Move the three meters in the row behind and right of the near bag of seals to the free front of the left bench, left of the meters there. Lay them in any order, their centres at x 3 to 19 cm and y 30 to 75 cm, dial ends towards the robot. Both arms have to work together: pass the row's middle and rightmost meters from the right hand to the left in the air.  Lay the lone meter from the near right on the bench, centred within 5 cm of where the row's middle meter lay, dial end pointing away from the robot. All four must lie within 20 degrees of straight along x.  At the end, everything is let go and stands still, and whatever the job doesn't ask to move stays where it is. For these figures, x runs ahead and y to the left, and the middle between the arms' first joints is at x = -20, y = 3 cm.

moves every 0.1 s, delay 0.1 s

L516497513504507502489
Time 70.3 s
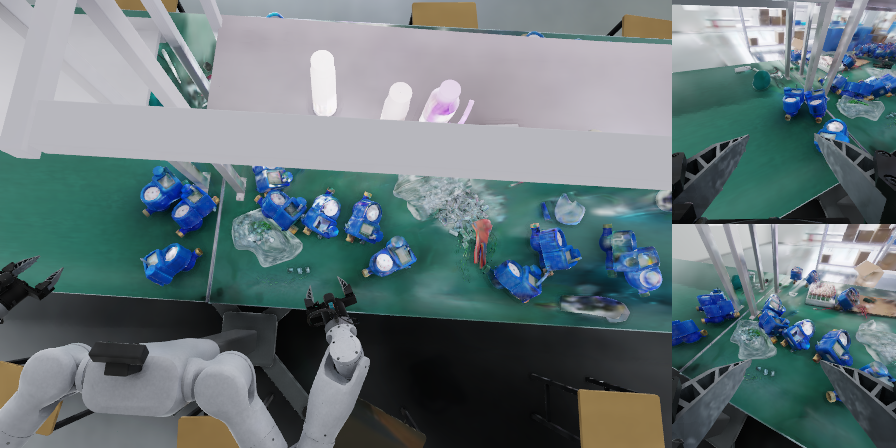C578 R490785268476562575595500531082e475752148 L288783280534558574591498459082e288742160

L532495526508514505489
L541494533509517505494
L542494533508517505500
L545494532508517506500
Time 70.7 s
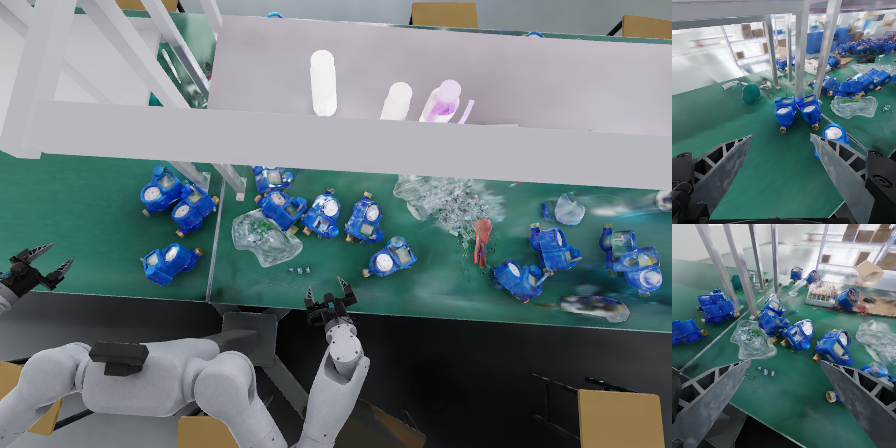C578 R490785268476562575595500531082e475752148 L300781291544552573582509444072e281743167

L548494531509517506500
L552494529509517505500
L554494526509517505500
L556496522509517506500
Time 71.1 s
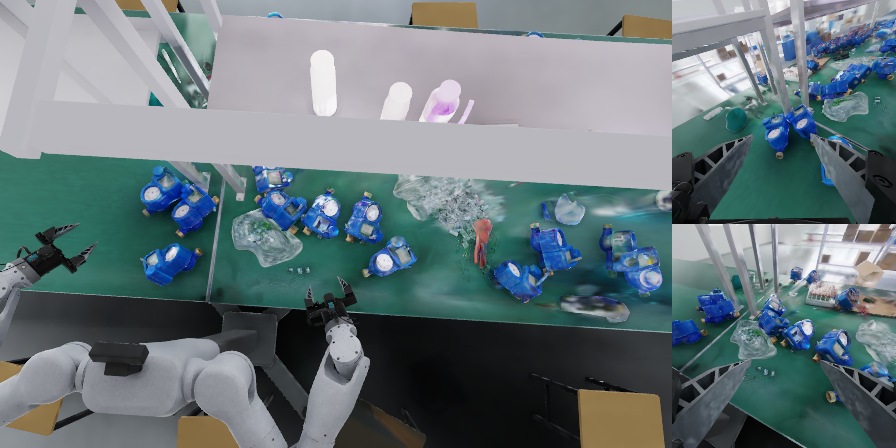C578 R490785268476562575595500531082e475752148 L318778303556547568566524429072e272744183

L556497519508517506500
L553500518508518505500
L549502521509518505500
L546507521508516506500
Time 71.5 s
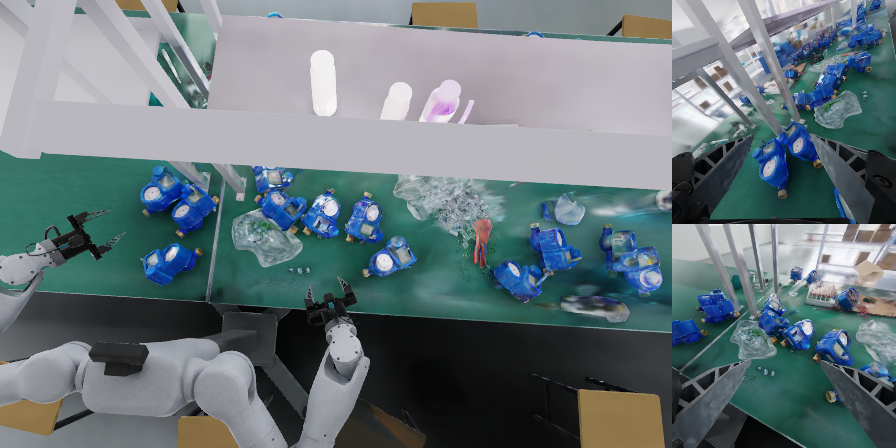C578 R490785268476562575595500531082e475752148 L340777312568544559545539420072e266742202

L546509520508516506500
L547512518508517506500
L546514517508517506500
L546517514508516506500
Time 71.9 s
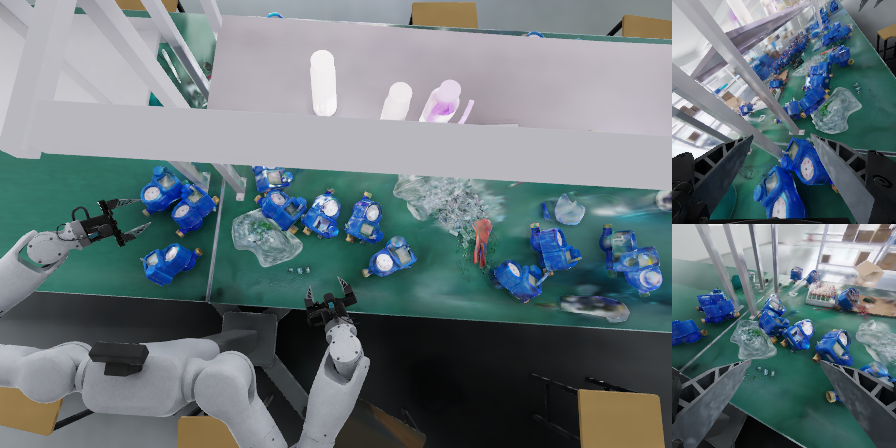C578 R490785268476562575595500531082e475752148 L358780320577543548522552418072e267739225

L546520514508516506500
L546523511508517506500
L545524511508516506500
L545527509508516506500
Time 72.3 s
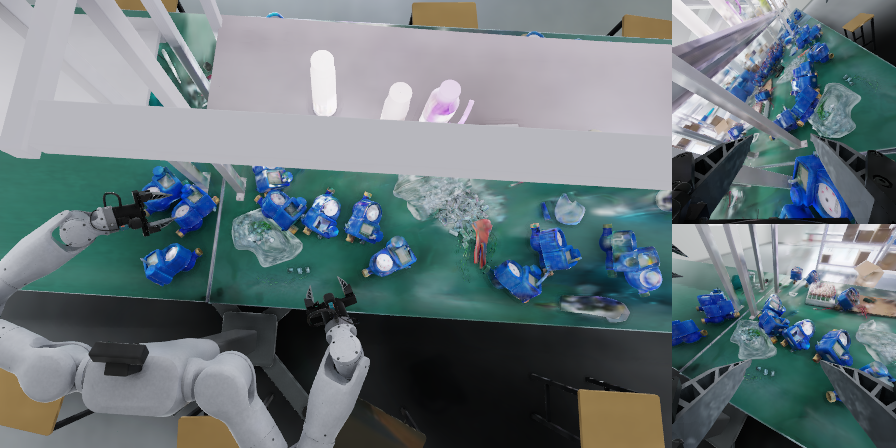C578 R490785268476562575595500531082e475752148 L376787326583544535498564423072e274738246

L546529508508516506500
L545531507508516506500
L545530506508516505500
L544530506508516505500
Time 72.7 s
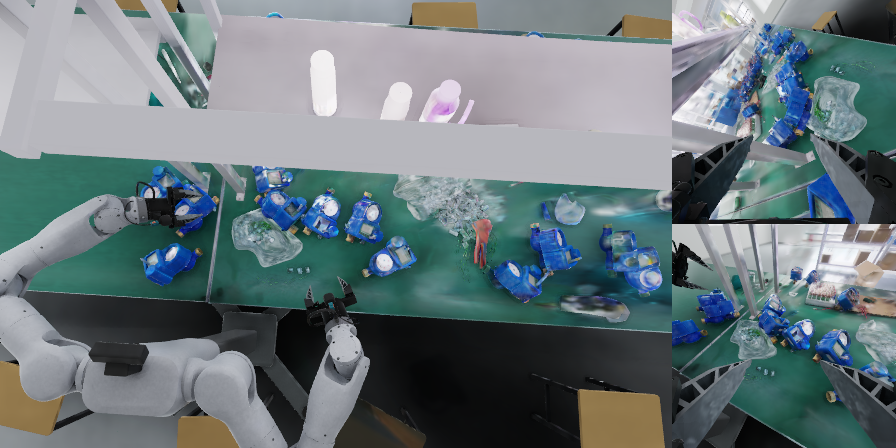C578 R490785268476562575595500531082e475752148 L394798330586547521476572435072e288740263

L544531506508515506500
L542530506507513505500
L540529505506511504500
L538530505505510504500
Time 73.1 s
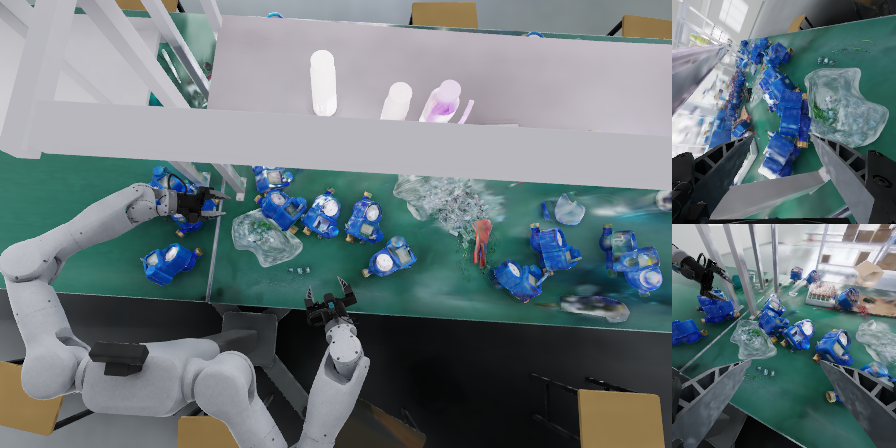C578 R490785268476562575595500531082e475752148 L411809332585551509459577450072e305745275

L539530504505511504500
L534529502503507503500
L529529501
L516518499
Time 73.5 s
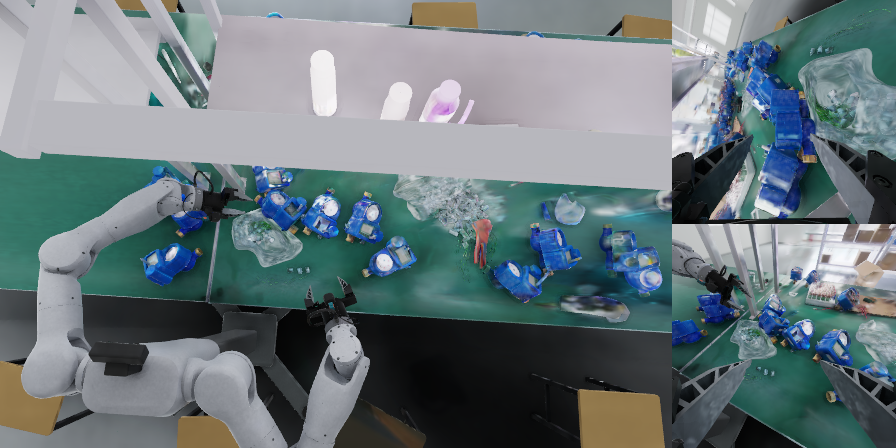C578 R490785268476562575595500531082e475752148 L425821334584555503451577460072e322751280

L506507498
hold
hold
hold
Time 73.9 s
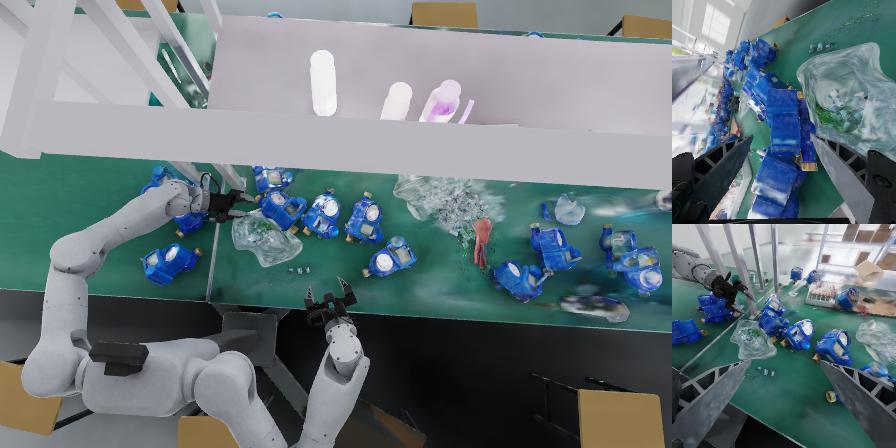C578 R490785268476562575595500531082e475752148 L428824334583555502450577460072e326754281

L508507499
L515514498501500500500
L519517495
L517516496
L515513498
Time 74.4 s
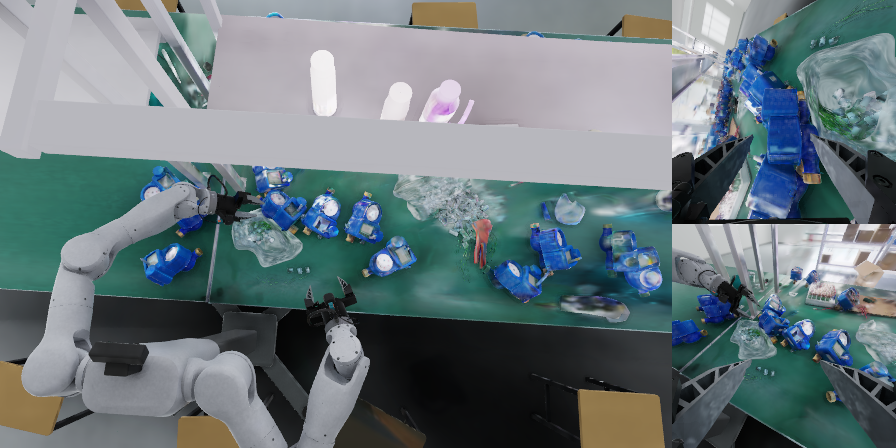C578 R490785268476562575595500531082e475752148 L433828334584555503450577461072e331757280

L514511499
L514510499
L514510499
L514511499
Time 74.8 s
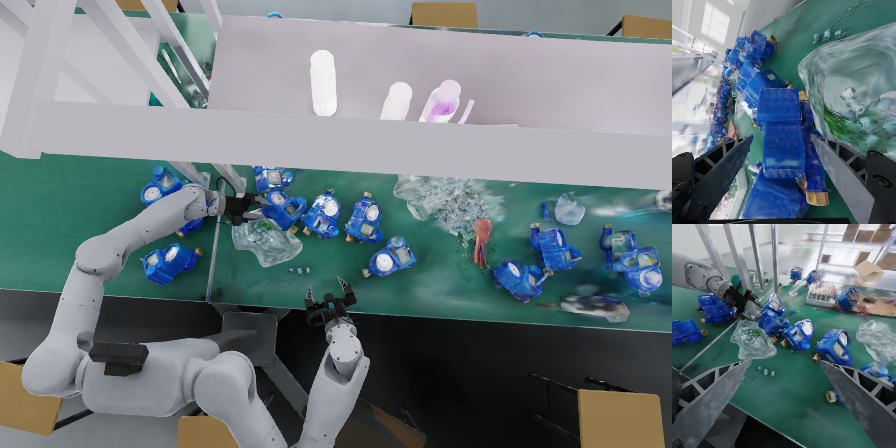C578 R490785268476562575595500531082e475752148 L439832334583555503450577460072e338760280

L514511500
L509507499500500500460
L504503499500500500460
L500501500500499500460
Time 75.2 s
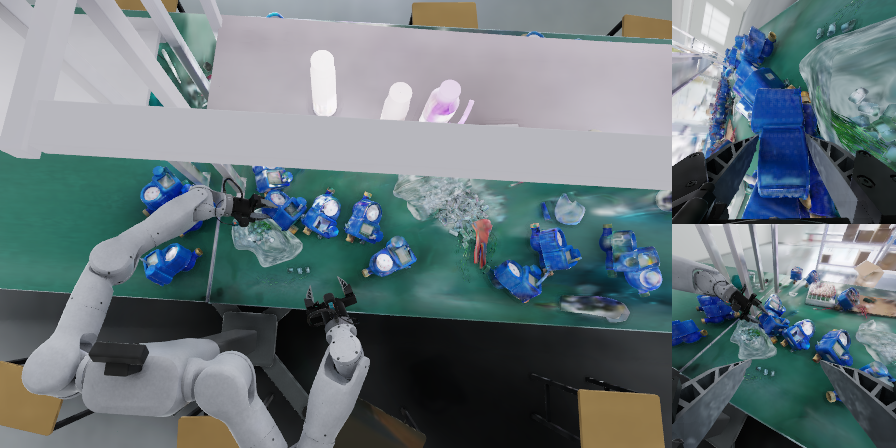C578 R490785268476562575595500531082e475752148 L443835333584555503450577461057e345763278

L500501500500499500460
L500501500500500500460
L500501501500500500460
L500501500
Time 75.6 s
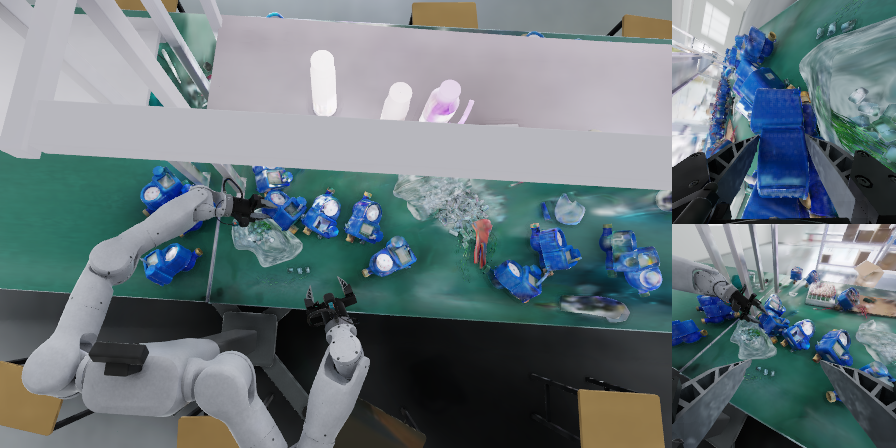C578 R490785268476562575595500531082e475752148 L443835333584555503451577461056e344763278

hold
hold
L497493497
L495485493
L493476489
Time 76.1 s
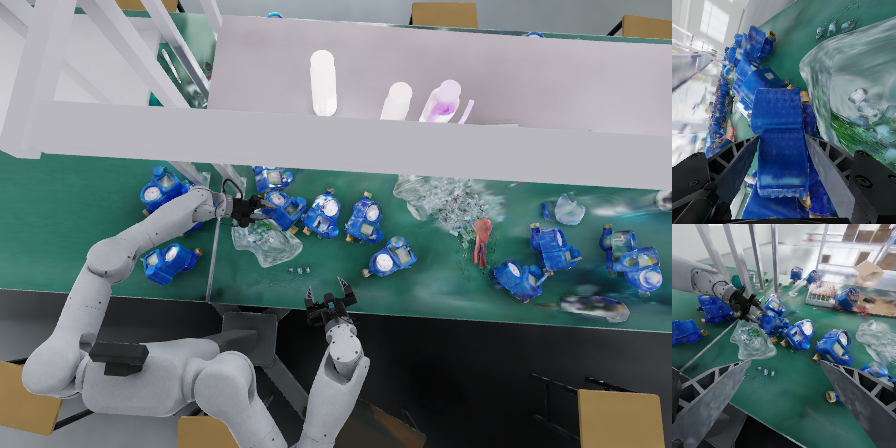C578 R490785268476562575595500531082e475752148 L442835332583556504450577460056e342762279

L496467490
L491457491501497497490
L484450492501494497490
L478446491500493497490
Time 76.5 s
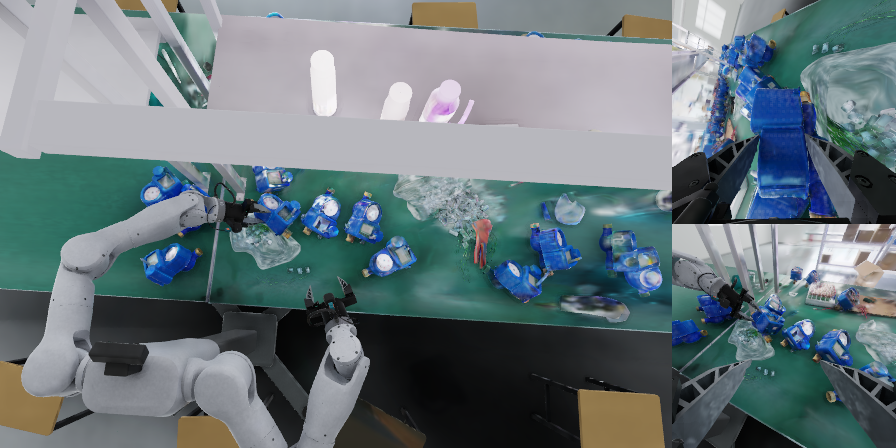C578 R490785268476562575595500531082e475752148 L437827327581558506449576459056e329755280

L477445492501492496490
L472446494502490496490
L467447496501488497490
L463450497501488497490
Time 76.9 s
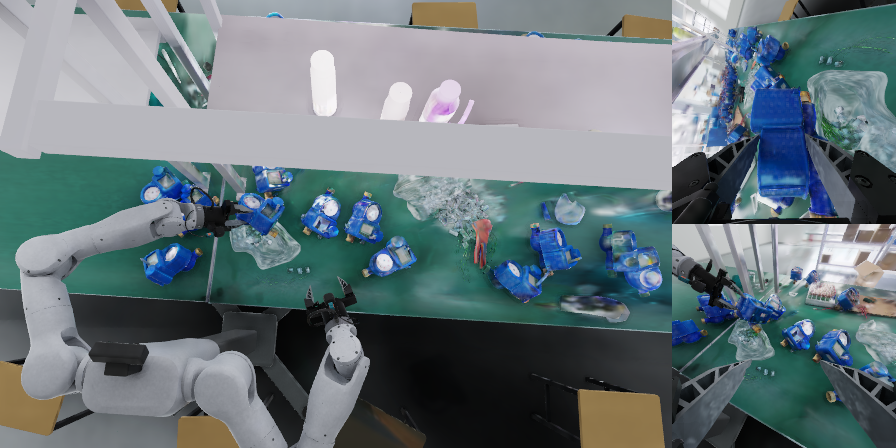C578 R490785268476562575595500531082e475752148 L425810323580558517456576451056e309745277

L463453497502489497490
R500500501 L460459498502489497490
L457462499502488497490
L454466500502488498490
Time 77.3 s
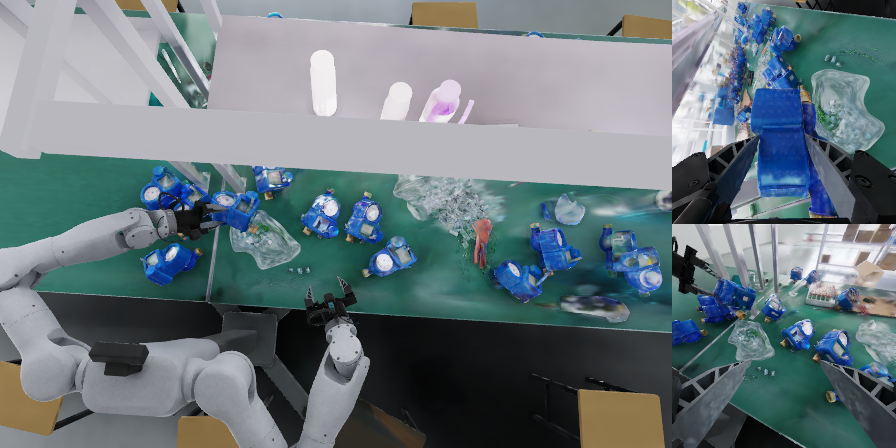C578 R490785268476562575595500531082e475752148 L408798322576557531466575444056e292738267

L453469500503489498490
R500501500 L451474501503489498490
L448478502503489498490
R502504525500503497500 L445483503503489498490
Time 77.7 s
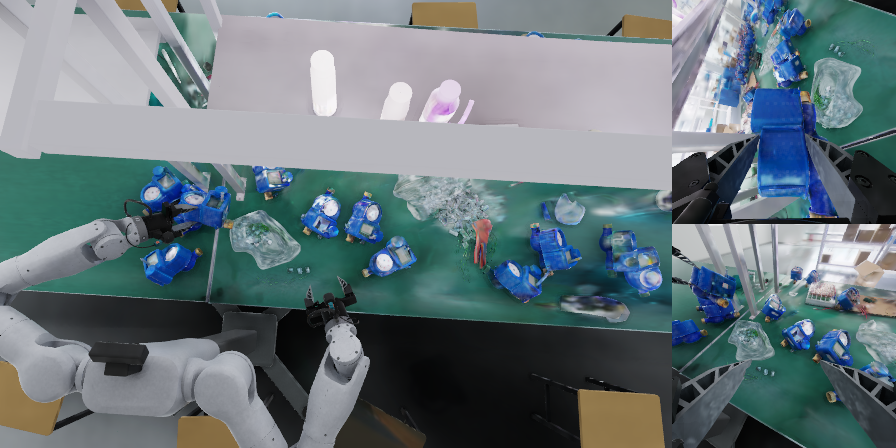C578 R490786268476562575595500531082e476753150 L387790321570557543475576440056e278736252

R504507550499507493500 L444487504502489498490
R493507563499505492500 L443489503502489499490
R486506566500504492500 L443488503503489499490
R480507562500504492500 L443489503503489498490
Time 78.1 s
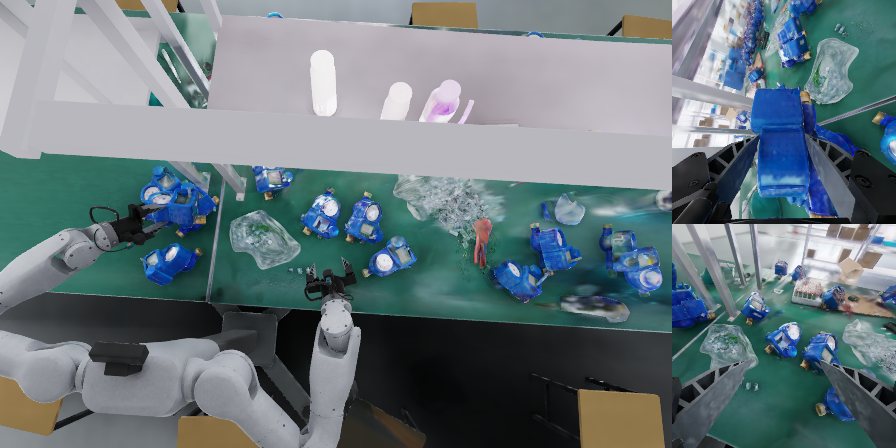C578 R493789287491565576598491519082e487756161 L364789321563557553485576436056e269738233

R477507558500505492500e536491557 L443491502502488499490
R473508550500505491500e532481558 L443493501502487499490
R471512543498505490500 L444492501503487499490
R468513534498506490500 L444494501503487499490
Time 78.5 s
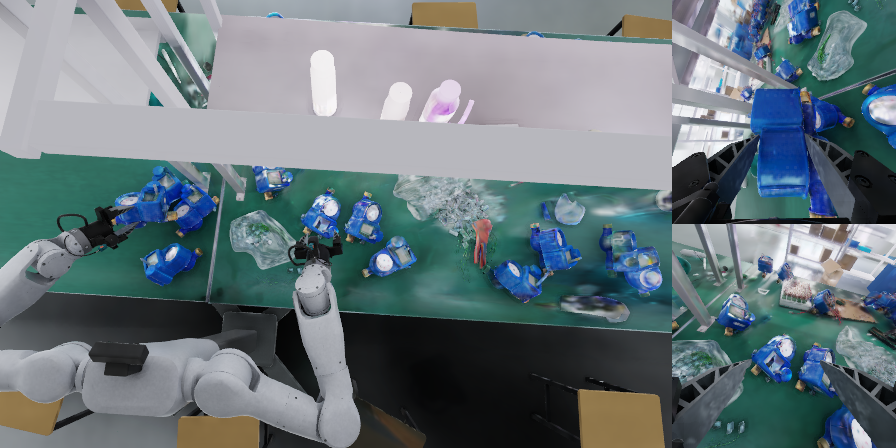C578 R486794308508565575598480507082e500752184 L340789320553557563496576435056e265740214

R469512528499507488500 L443495500503487499490
R469515517498507488500 L442497500503485500490
R470517509497507487500 L441498500503484500490
R473519508497507487500 L442499499503485500490
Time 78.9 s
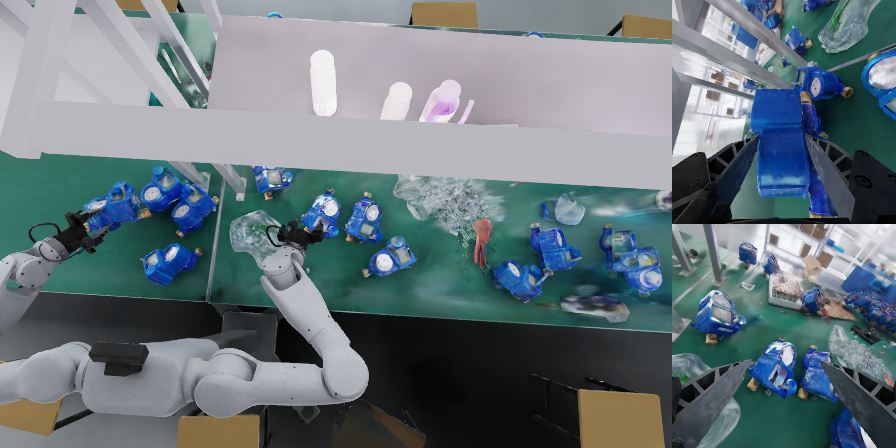C578 R477799318529563572594466492082e504737212 L317791319539557572509576435056e266742200

R475521509497507487500 L442500498502484500490
R478522509497509486500 L442503497502483500490
R478523508497509486500 L443503497503483500490
R477524505497509486500 L443505496503483500490
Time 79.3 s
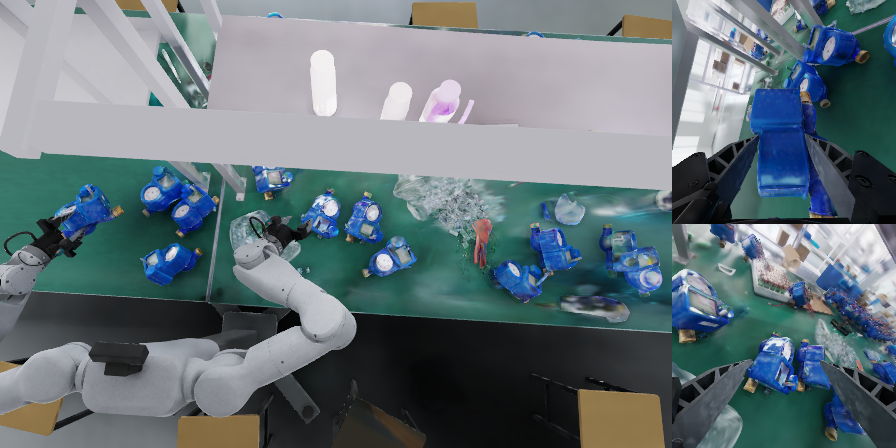C578 R470806321552558563583449478082e492727243 L294794317521557579523576439056e268743190

R478526502497511487500 L442505496502483500490
R480526501497510487500e415485561 L442506495502482500490
R482518506499508485500 L443505496503482500490
R486515509500507486500 L444505496502483500490
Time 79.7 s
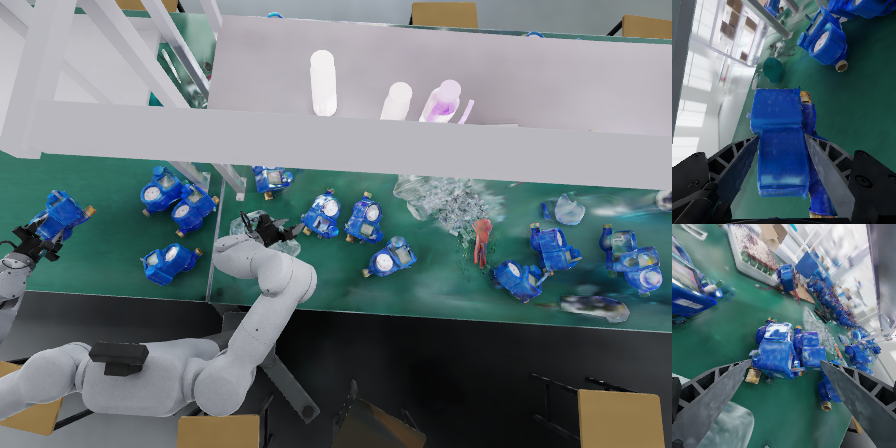C578 R465817320572550548568434467082e468727267 L270800314501557582538576447056e270743186

R490520507499507489500e438516522 L443505496502483500490
R494522505499508490500 L443504497503483501490
R493521506500507489500 L445505497503483501490
R504524506499504493500e466524505 L452506499503485501490
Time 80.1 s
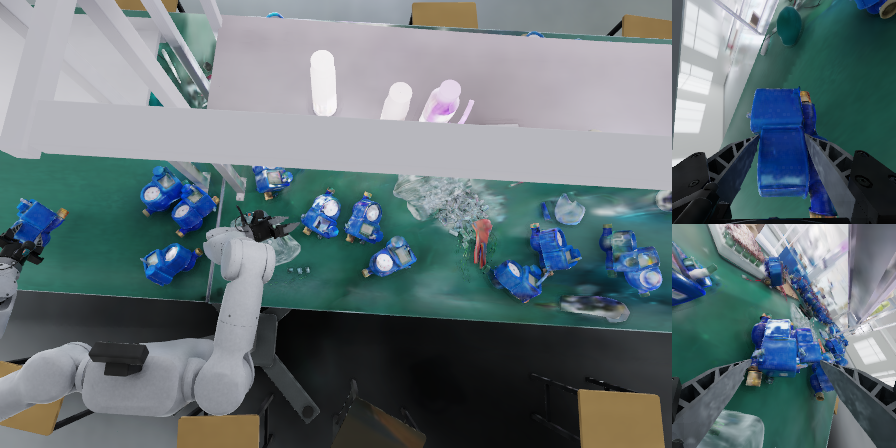C578 R462824322585538537551424460082e444732276 L247806310480557579550576458056e270744186

R514524510 L456508500503487501490
R513512506 L463511500502490501490
R506504501 L467514499502491501490
R501501500e489497500 L472516500503492501490
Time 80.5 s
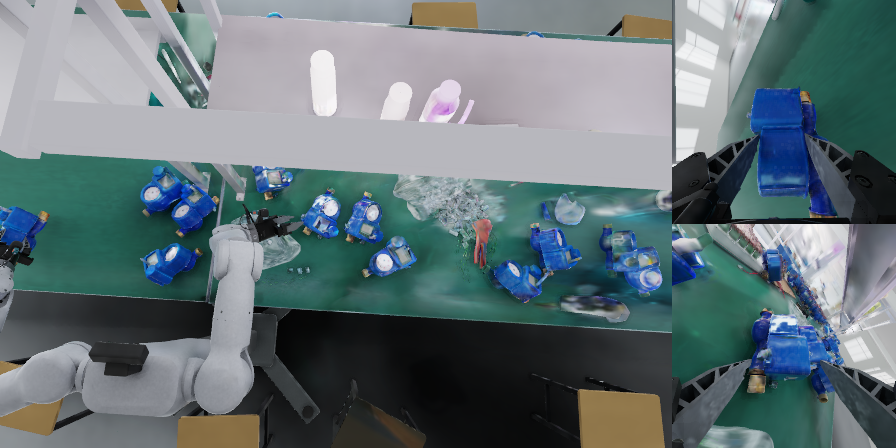C578 R466831324587534535547422459082e437739277 L230813307466557574557576468056e269745190

Re488496500 L475517500503493501490
R499498503 L485522501502497501490
L493525502
L499513504
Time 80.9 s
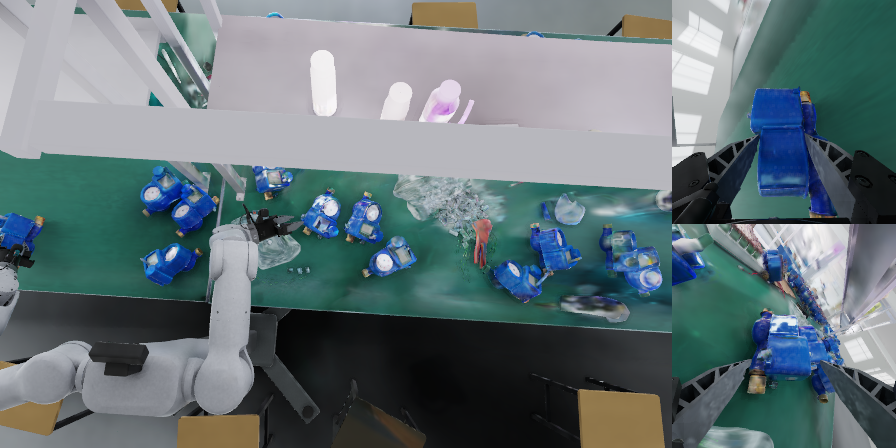C578 R466831324587534535547422459082e435738277 L221824305460557572559576473056e267746195

L499499506
L498490508503500501490
L499490508503500501490
L499491507503500501490
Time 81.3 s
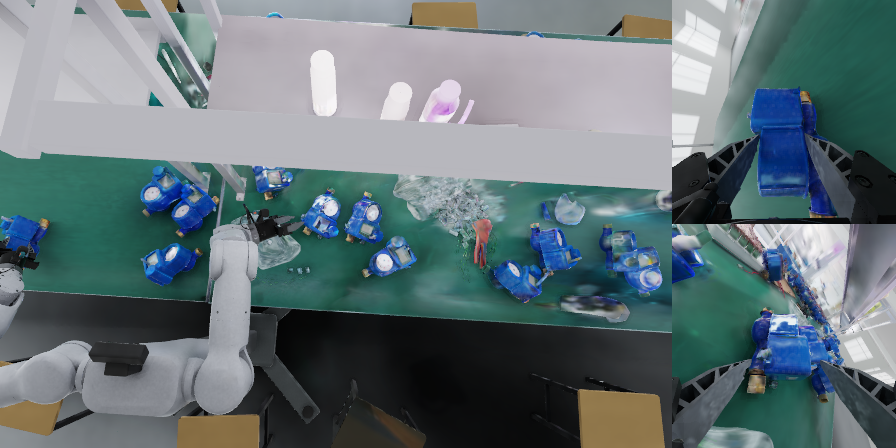C578 R466831324587534535547422460082e435738277 L221828304460558571559576472056e267746197

L499490507503500501490
L500492506
L500495504
L500498502
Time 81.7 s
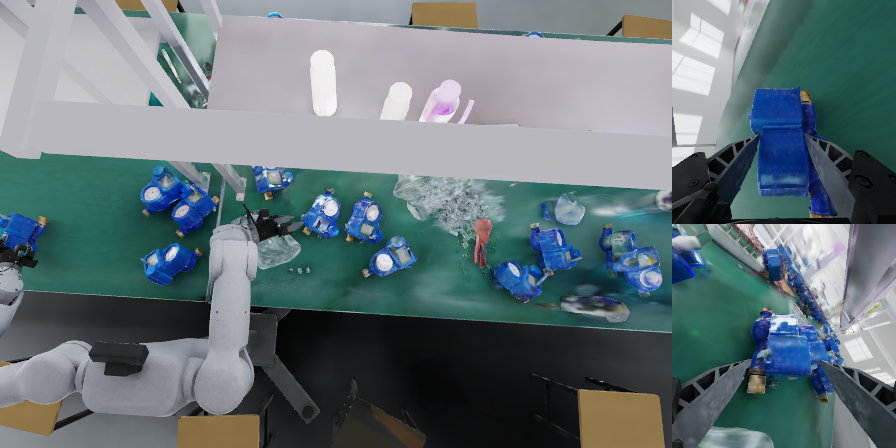C578 R466831324587534535547422459082e435738277 L221826306459556572558577474056e267746197

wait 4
R509502503501500500500 L500509500
R517504505502499500500 L500518499
R521505505 L501522497498501499490
R519506504 L500520496
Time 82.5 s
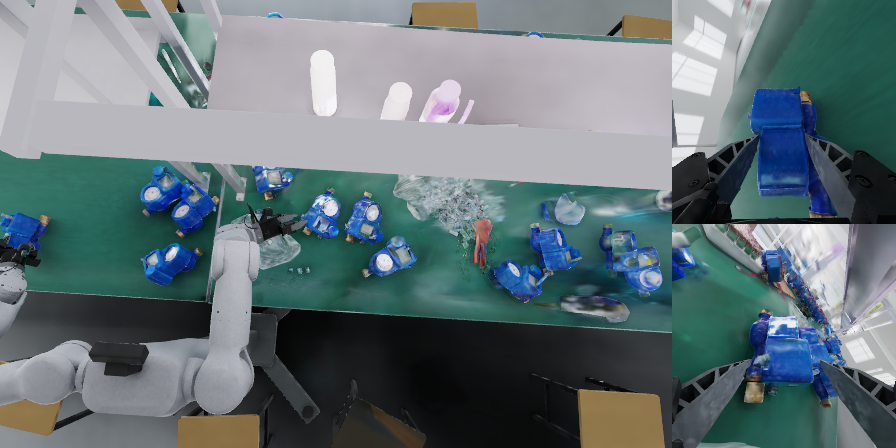C578 R470832326587534537548423458082e436739277 L222830306460555573558577474056e266746200

R517506505 L499515498
R515506505 L499513499
R515506505 L499508498
R515506504 L499504498
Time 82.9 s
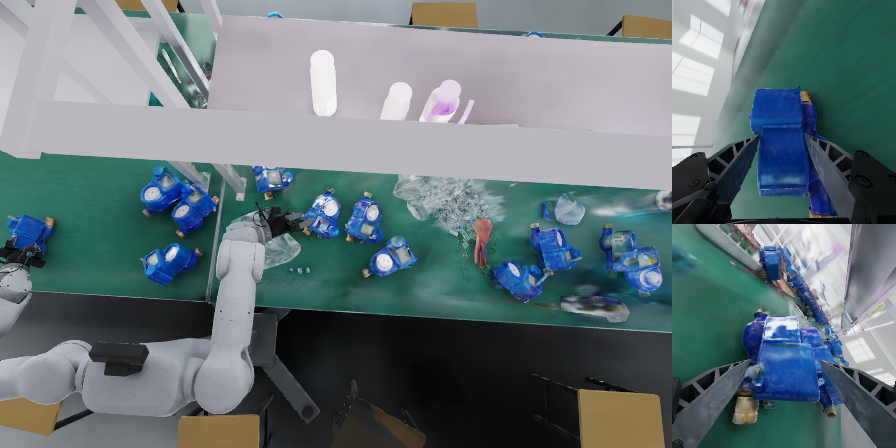C578 R476834328587534537548423458082e439741277 L222835306460556573559577473056e266746204

R515506504 L498503497499500500516
R514506504 L498503497499500500516
R509503502500499499460 L499503497499500500513
R504501500500499500460 L500507494
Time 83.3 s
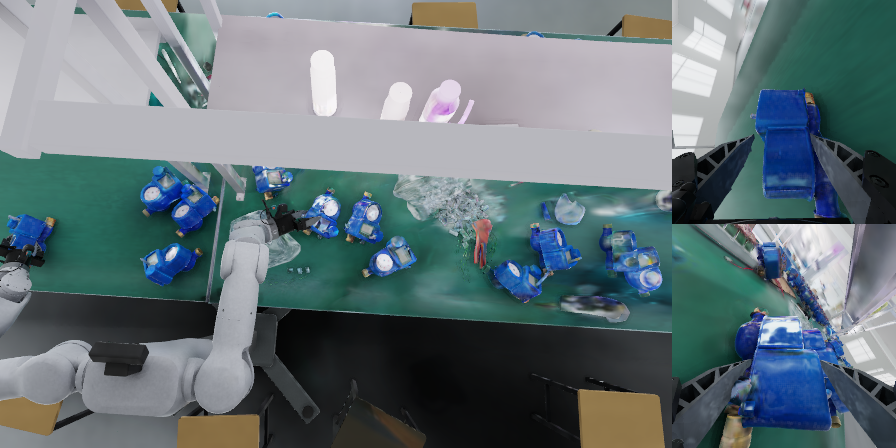C578 R481836330587533537548423458077e441743277 L221834307460554574558577474070e266745205

R501501499500500500460 L500507494
R501502499499500500460 L500506495
R501502500499500500460 L501504497
L501502498
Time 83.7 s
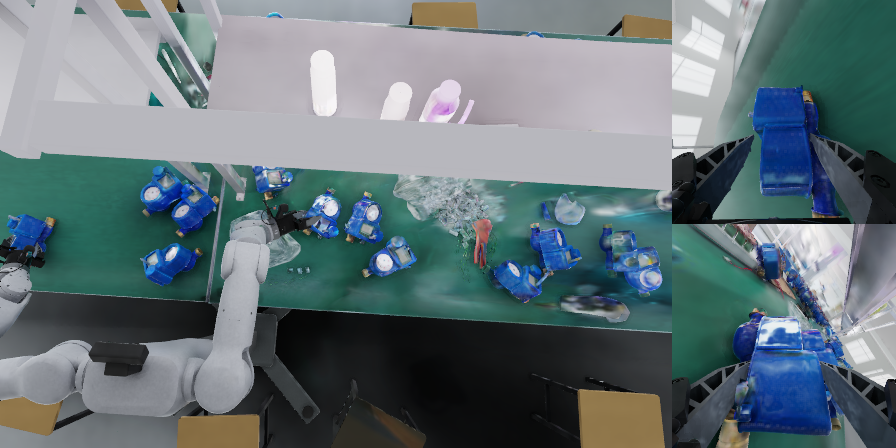C578 R482836331587533537547423458072e441743277 L221835306460555573558577474070e266745205

L500502499
R501502499
R501502499
R501502499
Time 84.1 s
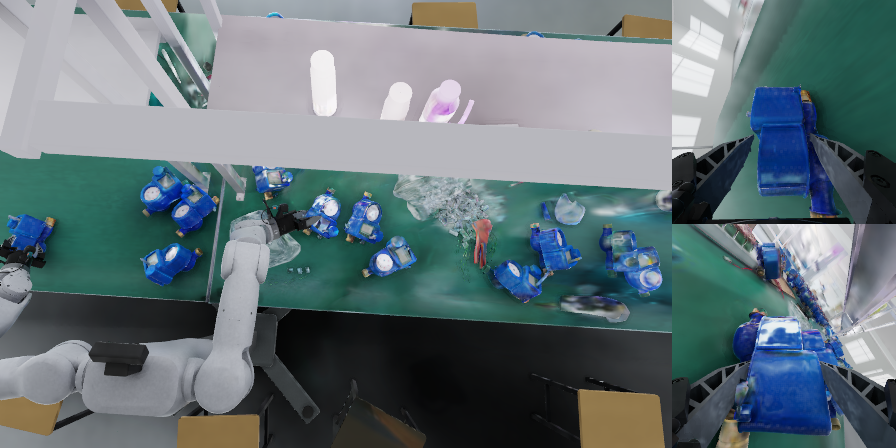C578 R482836331587533537547422458072e441743277 L221835306461556573558577473070e266746204

R501502499
R501502499
hold
R501502499
R501502499
R501502499
R501502499
R501502499
hold
R503493497 L506493495
R505485495 L513487491
R507474493 L516479492501502499500
R510465496 L516474495501504499500
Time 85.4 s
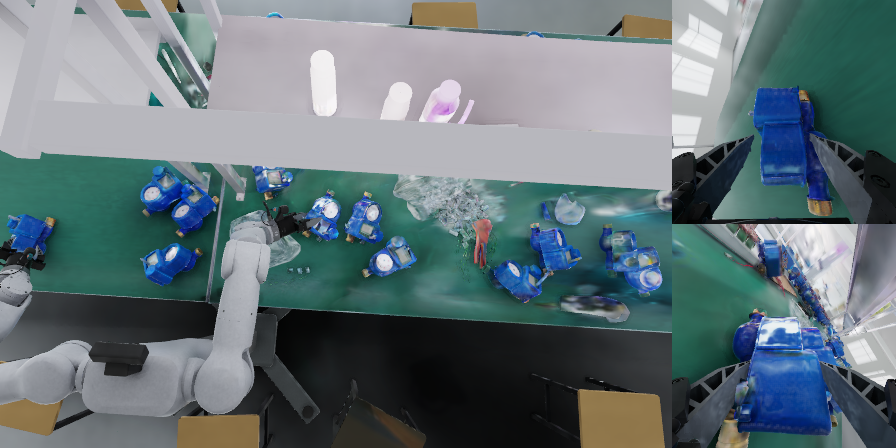C578 R482834328586535537549422461072e442739277 L224832304460556572558577472070e267746199

R505462498501495498490 L515465498501508499500
R499462499500490498490 L517458501501513499500
R493465500499488499490 L520458502502512500500
R491465501499487500490e494459491 L525464501502511500500
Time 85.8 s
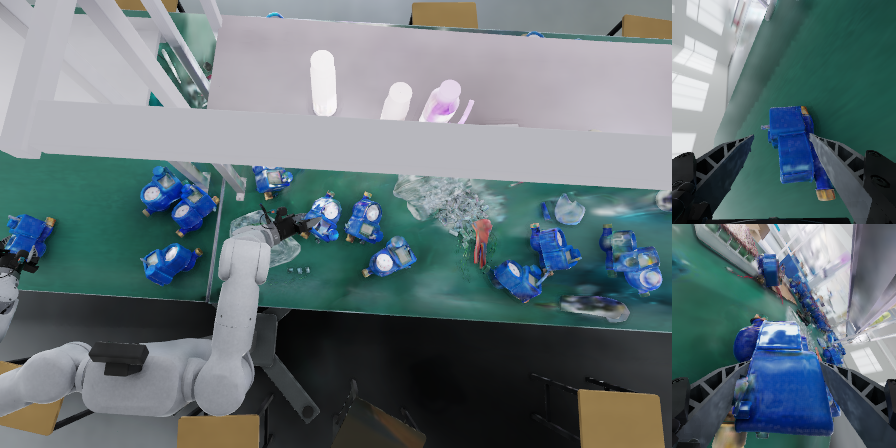C578 R481823326582536544552422467072e444726275 L231819303471557577554576464070e269744188

R488467502499484500490e491459489 L533469501501511499500
R485467503498482498490 L535469501501510498500
R483468503498481499490 L543473502501510498500
R484469502498481499490 L547476502501510498500
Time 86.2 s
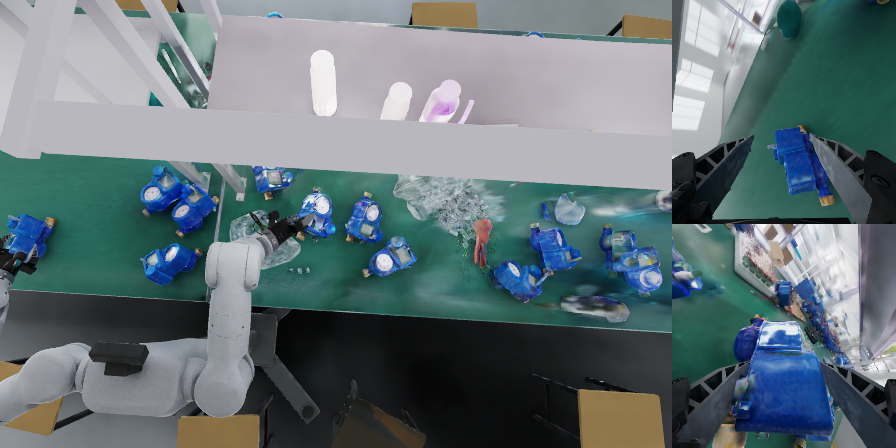C578 R475813326568540561560421485072e442711271 L244807303484557581551575457070e272742180

R484468502498482499490 L553481501501509498500
R484469502498482499490 L556483501501508498500
R483469502498482500490e504468477 L560485501501509497500
R484470502499483500490e506469475 L559485501501509496500
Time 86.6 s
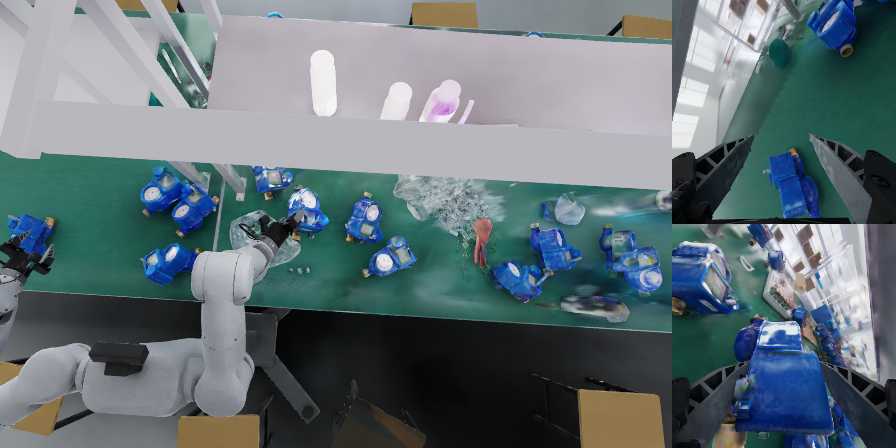C578 R466804326548545575562422507072e441698263 L265801303496557582548573452070e275741176

R484472506499483500490 L553486504500509496500
R483474509499482500490 L548486509501509497500
R481475512499482500490 L545486516501510496500
R481476514499483500490 L544486519501511496500
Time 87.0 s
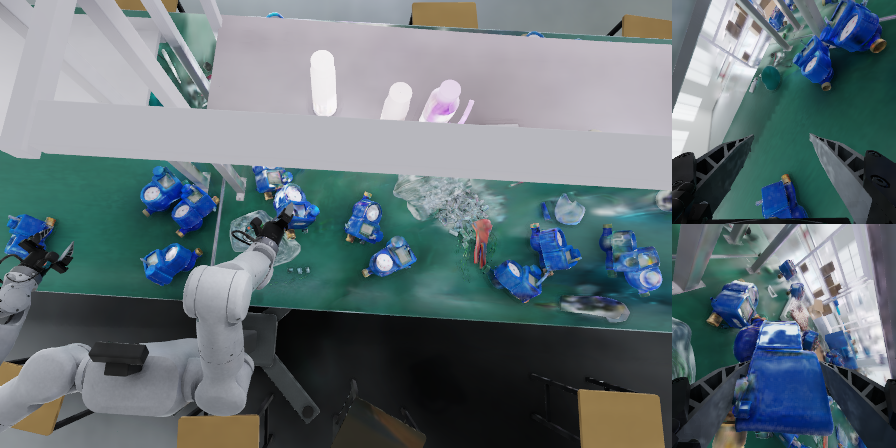C578 R458796327525550583558424529072e442688255 L285796305509557582546570446070e274741177

R478478512499482500490 L545485520501512496500
R477479509499482500490e506486481 L548486519501513495500
R475480506499482500490e508488482 L552486518501513495500
R475482504500483501490 L554486517501513495500
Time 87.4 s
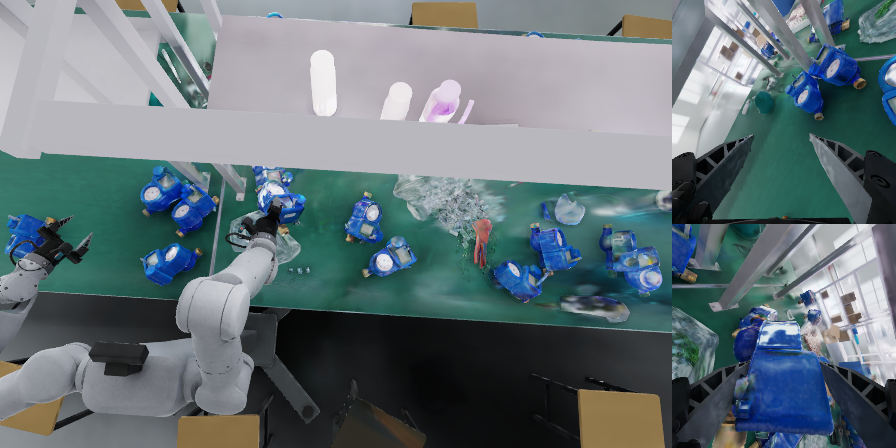C578 R447792328502556583547427549072e442682248 L303792313526556579542567439070e270742187

R472484500500483501490 L558487514501514495500
R469486497499482501490 L561488511501515495500
R467488496499482501490 L564488506501516494500
R466490497499482501490e507496492 L565488503501516494500
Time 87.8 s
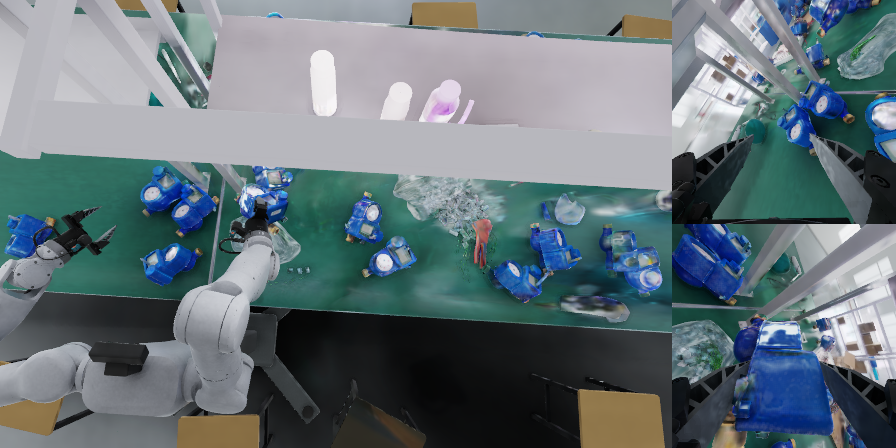C578 R434789325479560577533430564072e443679243 L326787318545553572535564432070e266742201

R465491501499482501490e509499496 L565489500501515494500
R465491504499482502490 L566489496501516494500
R465491507499482502490 L566490491501516494500
R465493506498482502490 L566489488501516493500
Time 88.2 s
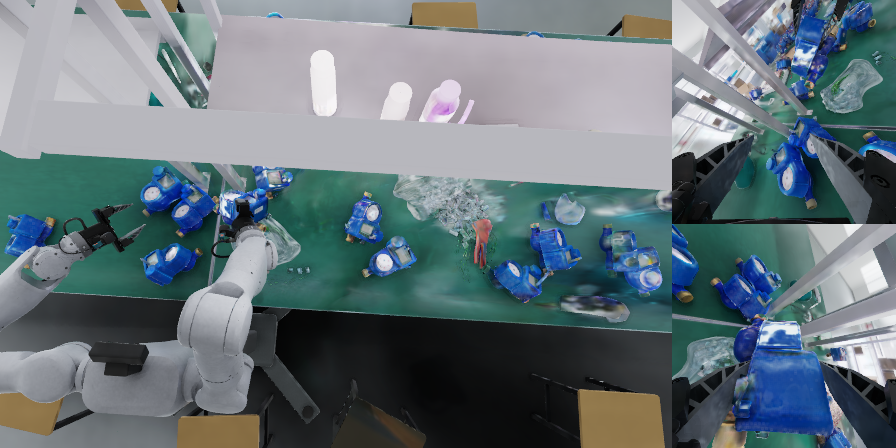C578 R420788323459564565515434574072e445679243 L351783318563547562526562426070e265740216

R464494505498481502490 L564490485500517493500
R464494505498481502490e508508510 L562491484500516494500
R464494505498482502490e509510512 L536495490501509497500
R463492506498482503490 L513498495501504499500
